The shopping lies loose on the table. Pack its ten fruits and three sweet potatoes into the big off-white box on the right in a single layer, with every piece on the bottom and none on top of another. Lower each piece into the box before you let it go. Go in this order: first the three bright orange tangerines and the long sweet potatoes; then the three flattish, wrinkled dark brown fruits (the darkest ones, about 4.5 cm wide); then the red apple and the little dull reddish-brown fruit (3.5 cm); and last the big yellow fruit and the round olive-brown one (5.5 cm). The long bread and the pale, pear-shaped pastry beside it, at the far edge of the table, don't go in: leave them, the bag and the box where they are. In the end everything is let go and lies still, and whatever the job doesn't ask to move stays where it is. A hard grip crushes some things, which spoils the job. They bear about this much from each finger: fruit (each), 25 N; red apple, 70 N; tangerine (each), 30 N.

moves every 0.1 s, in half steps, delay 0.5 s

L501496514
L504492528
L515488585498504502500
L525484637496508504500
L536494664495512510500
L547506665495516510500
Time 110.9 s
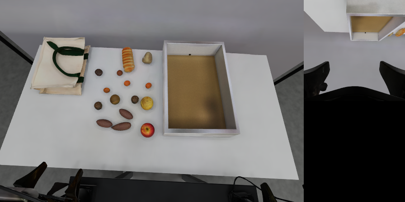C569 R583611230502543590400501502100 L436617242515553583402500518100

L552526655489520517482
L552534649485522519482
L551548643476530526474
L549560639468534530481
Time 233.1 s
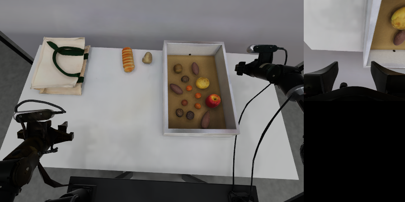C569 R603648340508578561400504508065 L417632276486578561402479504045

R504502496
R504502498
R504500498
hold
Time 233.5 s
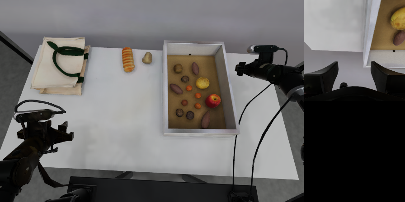C569 R603648340508579561400504508065 L417632276486578561402479504045

hold
hold
hold
hold
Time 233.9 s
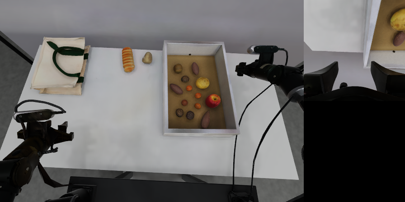C569 R603648339508579561400504508065 L417632276486578561402479504045

hold
hold
hold
hold
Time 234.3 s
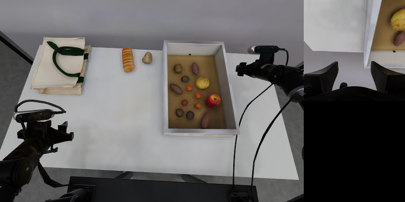C569 R603648339509579561400504508065 L417632276486578561402479504045

hold
hold
hold
hold
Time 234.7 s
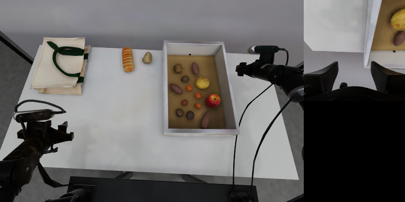C569 R603648339509579561400504508065 L417632276486578561402479504045

hold
hold
hold
hold
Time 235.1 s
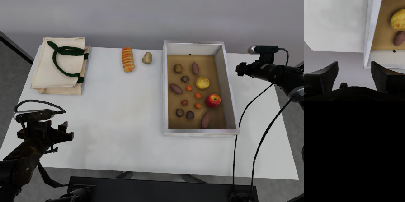C569 R603648339509579561400504508065 L417632276486578561402479504045

done
